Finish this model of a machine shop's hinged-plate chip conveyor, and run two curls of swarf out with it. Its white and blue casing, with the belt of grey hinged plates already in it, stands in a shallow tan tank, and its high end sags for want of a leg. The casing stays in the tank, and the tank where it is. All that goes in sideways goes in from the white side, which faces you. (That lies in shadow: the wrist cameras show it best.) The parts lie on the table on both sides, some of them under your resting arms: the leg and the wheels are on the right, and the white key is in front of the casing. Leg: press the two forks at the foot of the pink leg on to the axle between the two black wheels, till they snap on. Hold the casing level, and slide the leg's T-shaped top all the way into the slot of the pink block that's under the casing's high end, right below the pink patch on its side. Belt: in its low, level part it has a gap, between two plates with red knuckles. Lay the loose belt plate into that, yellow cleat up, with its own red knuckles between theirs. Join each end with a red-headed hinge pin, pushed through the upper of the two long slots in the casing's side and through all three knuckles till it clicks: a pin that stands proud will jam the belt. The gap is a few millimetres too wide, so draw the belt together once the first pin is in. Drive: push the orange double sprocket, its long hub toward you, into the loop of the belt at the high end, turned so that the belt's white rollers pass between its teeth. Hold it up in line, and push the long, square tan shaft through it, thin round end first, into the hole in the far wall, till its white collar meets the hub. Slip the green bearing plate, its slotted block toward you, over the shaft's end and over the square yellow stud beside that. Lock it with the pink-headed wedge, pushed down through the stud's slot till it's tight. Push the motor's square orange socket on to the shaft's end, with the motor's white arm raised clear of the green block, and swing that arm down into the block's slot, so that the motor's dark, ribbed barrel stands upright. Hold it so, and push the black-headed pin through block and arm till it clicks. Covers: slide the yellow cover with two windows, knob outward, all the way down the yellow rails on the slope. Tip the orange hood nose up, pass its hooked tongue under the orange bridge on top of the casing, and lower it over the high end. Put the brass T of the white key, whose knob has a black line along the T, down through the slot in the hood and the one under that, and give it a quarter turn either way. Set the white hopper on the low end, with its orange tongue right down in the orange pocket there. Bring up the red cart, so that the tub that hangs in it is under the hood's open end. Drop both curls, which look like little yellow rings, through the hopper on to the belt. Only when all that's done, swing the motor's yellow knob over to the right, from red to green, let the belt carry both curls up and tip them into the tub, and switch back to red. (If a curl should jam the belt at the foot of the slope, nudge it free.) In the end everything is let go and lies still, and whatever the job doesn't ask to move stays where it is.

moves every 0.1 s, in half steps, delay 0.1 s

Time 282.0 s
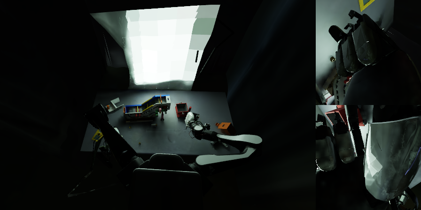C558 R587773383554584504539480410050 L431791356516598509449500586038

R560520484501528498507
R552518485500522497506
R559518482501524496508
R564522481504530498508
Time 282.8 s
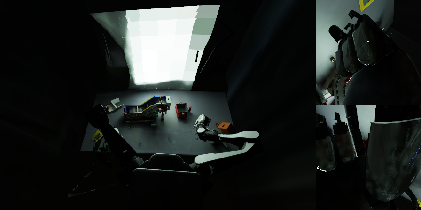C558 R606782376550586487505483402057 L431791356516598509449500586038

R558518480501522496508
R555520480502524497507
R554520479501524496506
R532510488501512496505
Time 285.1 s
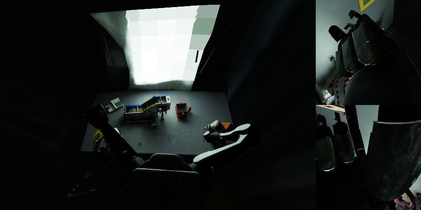C558 R627794367544586475473486405064 L431791356516598509449500586038

R503518495
R503516495
R506514499
R507516497
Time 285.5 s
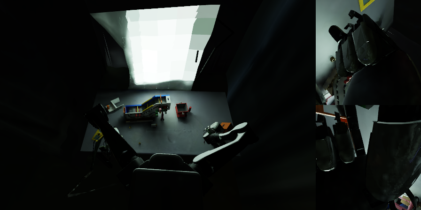C558 R627797367544586475473486405064 L431791356516598509449500586038

R505516496
R505516496
R502516497
R498512499498500499460
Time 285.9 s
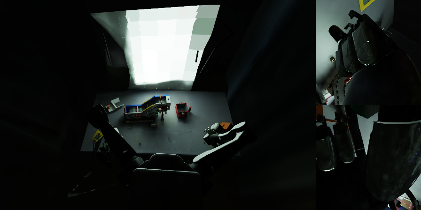C558 R629799366545586475472487405064 L431791356516598509449500586038

R496510499499498502460
R492508501500498503460
R493506500499500502460
R493506500498500503460
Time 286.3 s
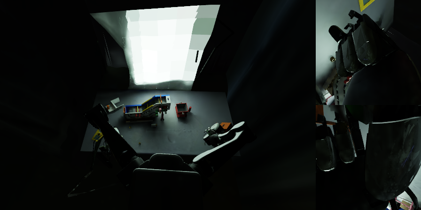C558 R630800366546585475473487405051 L431791356516598509449500586038

R492506501499498504460
R493506500
R494506498
R494504498
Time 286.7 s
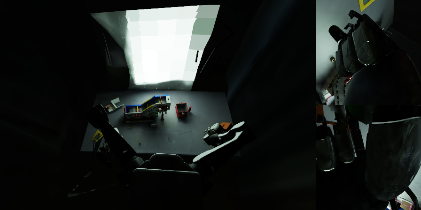C558 R630800366546585475473487405051 L431791356516598509449500586038

R494504498
R496504499
R497504500
R497504500
R496504499
R496504499
R496504499
R496502499
R496504499
R496502499
R496502499
R496468499
R498434499
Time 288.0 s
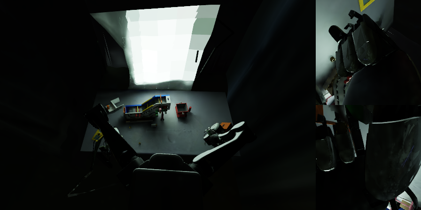C558 R629799366544586474474485405051 L431791356516598509449500586038

R489430502507510507490
R494432508515522510490
R486450512519528515490
R479466512519528518490
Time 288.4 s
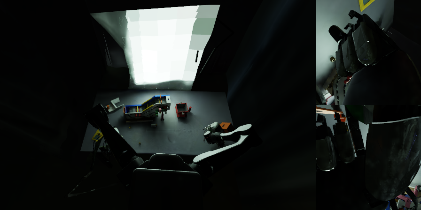C558 R620793366528592474468483407051 L431791356516598509449500586038

R474478509518528520490
R473482508515528520490
R474484509513528519490
R473484511515528520490
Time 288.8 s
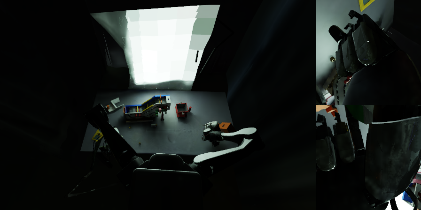C558 R610793367503598478455482412051 L431791356516598509449500586038

R472484509514530522490
R474486506512530521490
R473486511511528520490
R474486509511528520490
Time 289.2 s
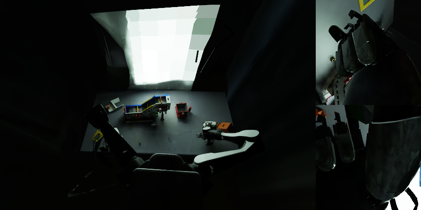C558 R599793368479597487444477420051 L431791356516598509449500586038

R470486511510530521490
R472486509508530520490
R470486511510530521490
R470486511510528521490
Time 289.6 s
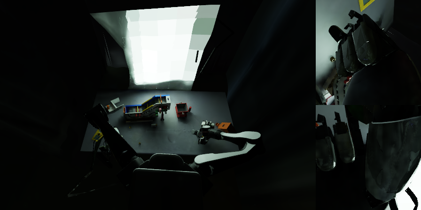C558 R588792371457590499436469430051 L431791356516598509449500586038

R470486508507528522490
R469486510505528521490
R468486512505528521490
R465488512506528523490
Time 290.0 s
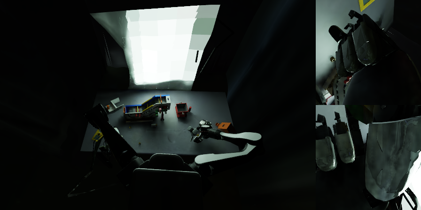C558 R577790373439578513432457441051 L431791356516598509449500586038

R465488512504528522490
R468486512502526521490
R464486514504526522490
R464486514504528522490
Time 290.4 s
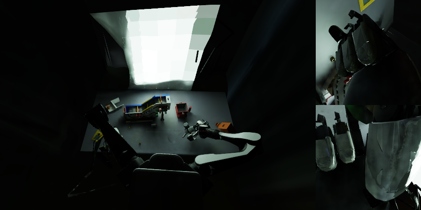C558 R566787377427563528433444451051 L431791356516598509449500586038

R462486513501526523490
R462486513501526523490
R463484515503526524490
R461484514501524523490
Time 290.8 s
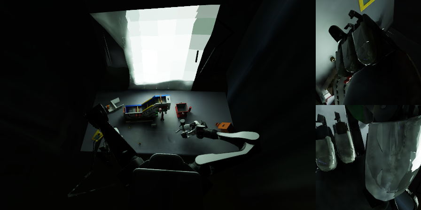C558 R554783380422544543440430462051 L431791356516598509449500586038

R461484514501524523490
R460484516500526524490
R461484514500524524490
R460482516501524523490
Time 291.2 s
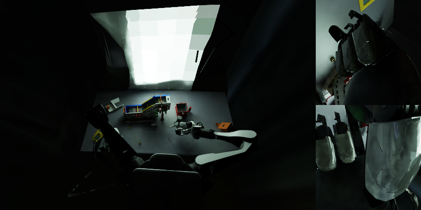C558 R544778384423525558451417472051 L431791356516598509449500586038

R460482516500522522490
R459482517500522524490
R480490511499514512490
R484494509500510507490
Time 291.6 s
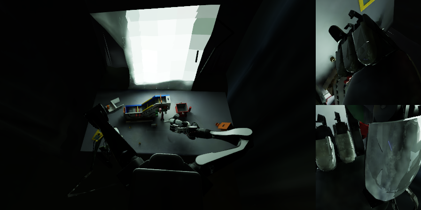C558 R533774387427511568466409477051 L431791356516598509449500586038

R487490515500516510490
R485490514500514510490
R494496508500508503490
R500498507502508501490
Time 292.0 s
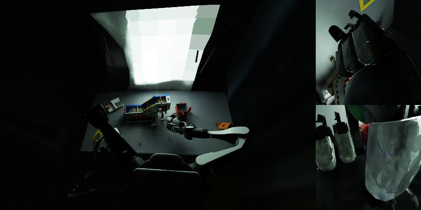C558 R528771388432503573475405480051 L431791356516598509449500586038

R504496512502510501490
R505498511500510500490
R505498511500510500490
R506498509501508498490
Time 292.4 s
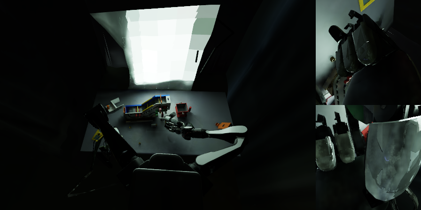C558 R525770389436499577480404482051 L431791356516598509449500586038

R508500510501508498490
R506498512503508500490
R510500510502506497490
R516504509502504494490
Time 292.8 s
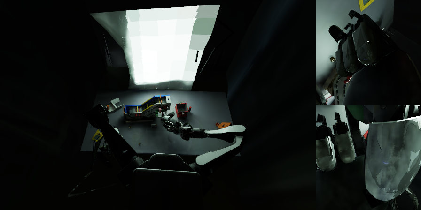C558 R522768390438496578484403482051 L431791356516598509449500586038

R519506508500504493490
R521506508501506491490
R523506509501506491490
R521504508501504491490
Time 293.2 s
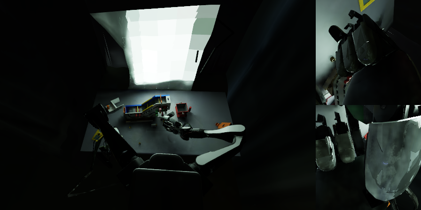C558 R523769390439496579484403483051 L431791356516598509449500586038

R518504505500502493490
R512502504
R508500503
hold
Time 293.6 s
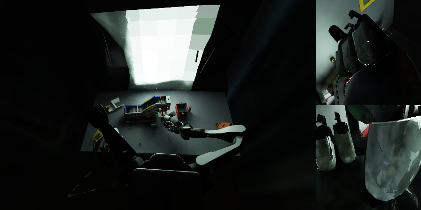C558 R525769391439498579481403483051 L431791356516598509449500586038

hold
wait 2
R497502505501500496490
R493502510499500492490
R490502515498500489490
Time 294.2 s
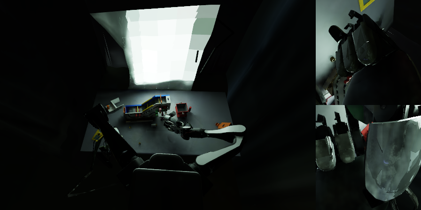C558 R525770391440501580477404484051 L431791356516598509449500586038

R484498516500500490490
R486498512500500493490
R489498505
R494498501
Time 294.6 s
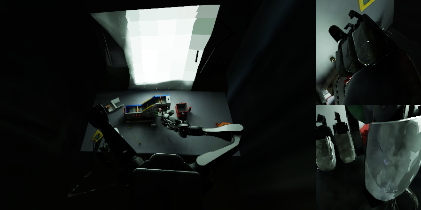C558 R523770393440504580472405484051 L431791356516598509449500586038

hold
hold
hold
hold
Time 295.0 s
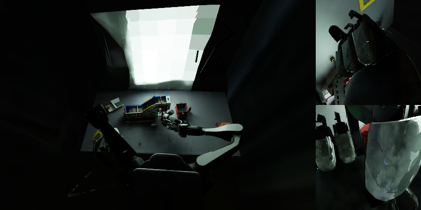C558 R523770393440504580472405484051 L431791356516598509449500586038

hold
R497502508499500502490
R497502515
R498500513499500502490
R499498512498500506490
R498498513499500509490
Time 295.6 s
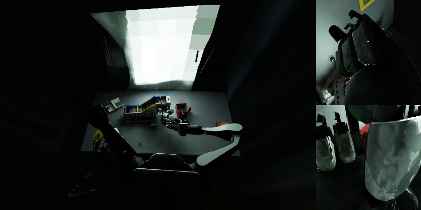C558 R523770395440504580474405486051 L431791356516598509449500586038

R498498513500500503490
R504500512502502494490
R501500508502502487490
R499500504501500484490
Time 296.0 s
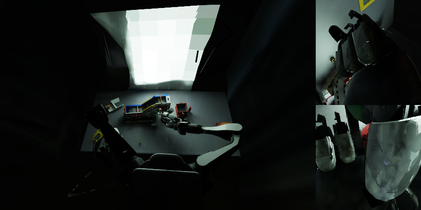C558 R523770397439505579472405485051 L431791356516598509449500586038

R498498506501500496490
R499498509500500510490
R500500507500500510490
hold
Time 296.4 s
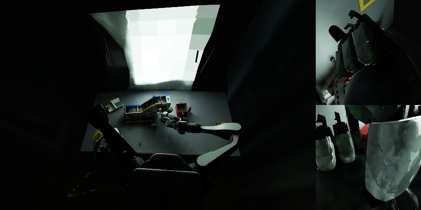C558 R522770398439505579472405485051 L431791356516598509449500586038

hold
hold
hold
R501500506501500498490
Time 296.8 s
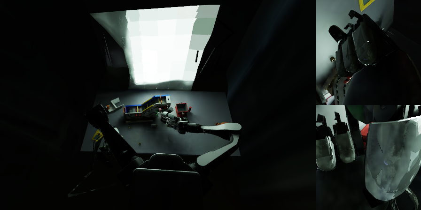C558 R522770398439505579473405485051 L431791356516598509449500586038

R499498512
R499498512500502497490
R501498513
R500498514501500496490
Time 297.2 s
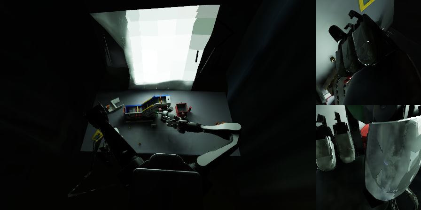C558 R522770400440506580472405485051 L431791356516598509449500586038

R500498514
R500498510
R503498507
R503498507
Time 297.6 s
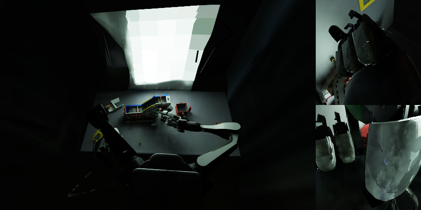C558 R522770401439507579470406485051 L431791356516598509449500586038

R503498507
R503498507
R503498507
R501498506
R501498506
R501498506
R501498506
R501498506
R501498506
R501498506
R502498504502502487490
R503500502504502473490
R502498501505500469490
